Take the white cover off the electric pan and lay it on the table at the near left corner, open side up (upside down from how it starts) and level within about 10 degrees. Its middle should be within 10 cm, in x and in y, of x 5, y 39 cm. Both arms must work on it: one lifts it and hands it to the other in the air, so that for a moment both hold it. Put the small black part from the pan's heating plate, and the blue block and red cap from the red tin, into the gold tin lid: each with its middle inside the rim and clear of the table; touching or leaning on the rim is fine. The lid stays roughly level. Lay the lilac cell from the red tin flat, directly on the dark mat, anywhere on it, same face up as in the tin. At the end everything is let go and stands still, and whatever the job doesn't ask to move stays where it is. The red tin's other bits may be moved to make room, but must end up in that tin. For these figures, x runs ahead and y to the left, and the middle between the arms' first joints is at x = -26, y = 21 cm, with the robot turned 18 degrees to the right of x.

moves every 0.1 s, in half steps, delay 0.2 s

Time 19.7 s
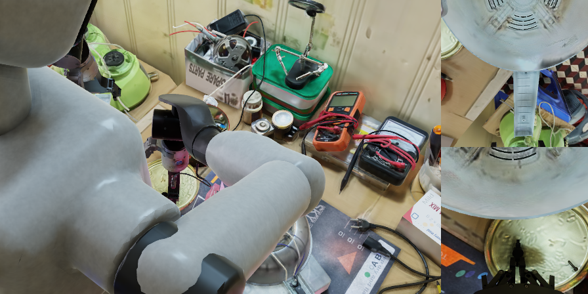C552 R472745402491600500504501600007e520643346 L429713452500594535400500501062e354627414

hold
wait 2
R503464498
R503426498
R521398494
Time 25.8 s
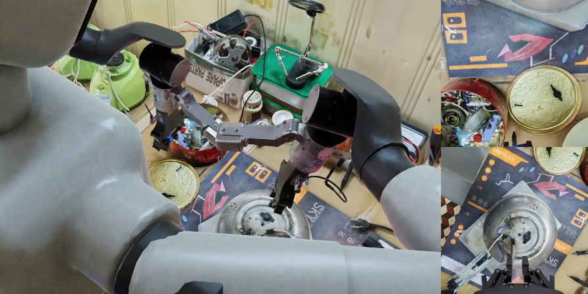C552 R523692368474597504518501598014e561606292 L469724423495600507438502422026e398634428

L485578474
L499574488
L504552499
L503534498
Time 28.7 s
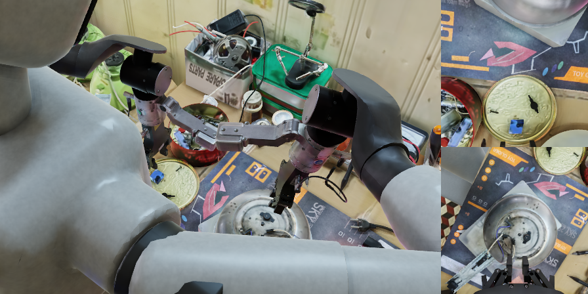C552 R523692368474597504518501598014e561606292 L466724416501600497455498411038e389641424

L530498533499476498500e518590438
L518504514496478498500e511566452
L502508496494488499500e503528478
L501504494
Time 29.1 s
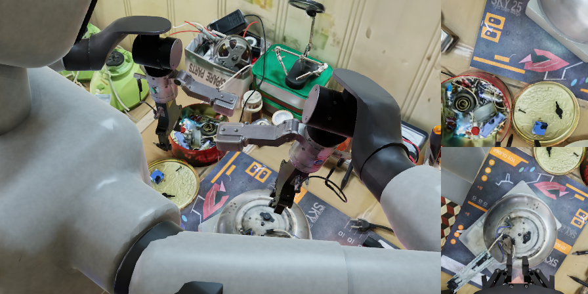C552 R523692368474597504518501598014e561606292 L472721426504600499468500405050e392648419

hold
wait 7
L505498506497496492505
L511496512495494484505
L513494517495490476515
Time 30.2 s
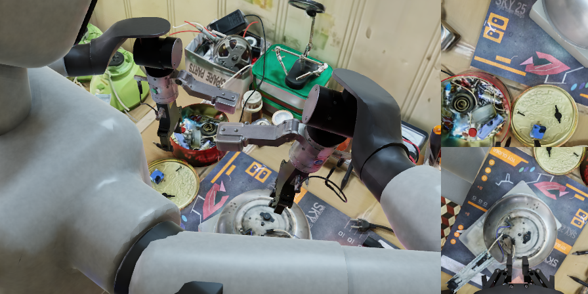C552 R523692368474597504518501598014e561606292 L473721426506600496471498404050e391652416

L516494521494488472513e460514478
L512496519493488475508e464508482
L506496521497490480500
L503498510499496488500
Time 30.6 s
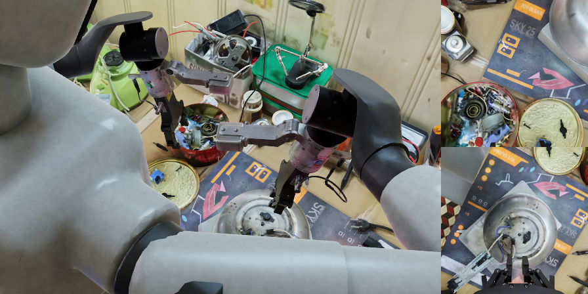C552 R523692368474597504518501598014e561606292 L477720429523597493478498402065e386655411

L500500503
hold
hold
Le494478522
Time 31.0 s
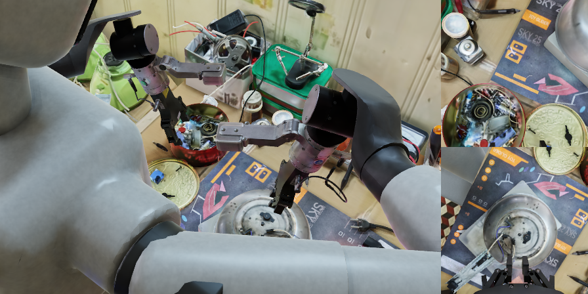C552 R523692368474597504518501598014e561606292 L478720431530595492481498402066e383656410

Le489456541
L494498509e490444550
L494498509e493440550
L490502513505500504500e496432551
L485504519506498505500e498424554
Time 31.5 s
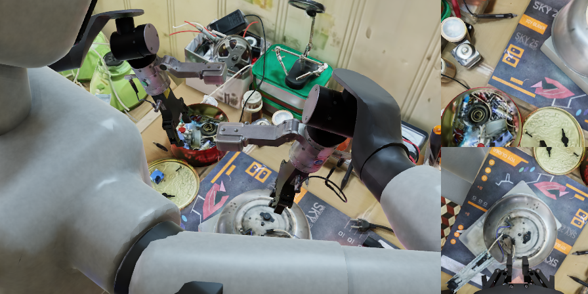C552 R523692368474597504518501598014e561606292 L479719429532594490481496402066e382650415

L482506526509498506500e502418552
L483508523506496505500e506412551
L485506514502494503500e511402554
L487506513502494503500e520386560
